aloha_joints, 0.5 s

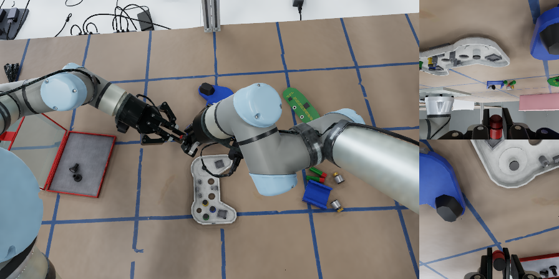R joints 112 -71 114 -159 -67 141, 493 76 147, 23 51 -83, -91 42 1, 28. L joints -83 -120 -98 -100 40 -35, 503 98 124, -38 -82 -43, 91 -42 0, 16. Camera 171 -12 823, 42 4 -91, -3 -100 -6
[-1.444, -2.103, -1.703, -1.748, 0.696, -0.611, 0.19, 1.951, -1.246, 1.994, -2.777, -1.167, 2.463, 0.32]

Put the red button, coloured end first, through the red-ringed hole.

[-1.444, -2.103, -1.703, -1.748, 0.696, -0.611, 0.00, 1.954, -1.236, 1.990, -2.786, -1.168, 2.465, 0.28]
